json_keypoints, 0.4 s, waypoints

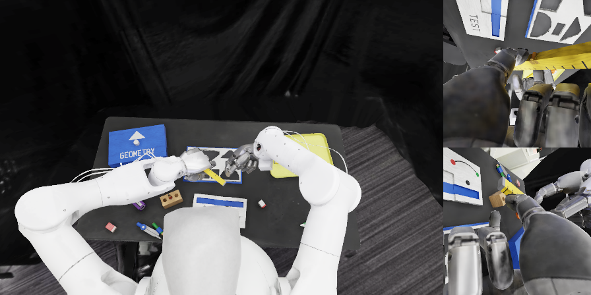R 428 -56 174, -72 60 -33, -47 -8 88, 21, tips -43 -82 197, -41 -107 196, -22 -77 99, -3 -78 93, 16 -85 82. L 432 24 201, 15 -21 -97, 76 -60 25, 17, tips -45 79 195, -47 105 194, -28 75 100, -8 77 94, 9 86 86. Camera 78 -28 1154, 43 -1 -90, -1 -100 0
{"right": {"points": [515.1, -128.6, 214.5, 437.8, -54.6, 156.5, 418.7, -57.8, 192.2], "thumb": [-43.1, -81.7, 196.7], "index": [-41.3, -107.5, 195.8], "middle": [-22.3, -77.1, 98.6], "ring": [-2.7, -78.1, 93.0], "little": [15.9, -85.0, 82.5]}, "left": {"points": [414.3, 49.1, 316.6, 446.6, 12.5, 205.4, 418.3, 34.7, 196.1], "thumb": [-45.4, 79.0, 194.8], "index": [-47.0, 104.9, 194.3], "middle": [-27.6, 74.9, 99.9], "ring": [-7.9, 76.9, 94.1], "little": [9.4, 85.9, 86.2]}}

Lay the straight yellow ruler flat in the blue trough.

{"right": {"points": [486.4, -183.6, 140.3, 455.4, -77.7, 88.6, 426.1, -79.6, 119.9]}, "left": {"points": [414.5, 49.0, 316.8, 443.4, 15.1, 204.4, 421.6, 32.2, 197.3], "thumb": [-45.5, 78.7, 195.0], "ring": [-7.8, 76.8, 94.2], "little": [9.4, 86.0, 86.1]}}
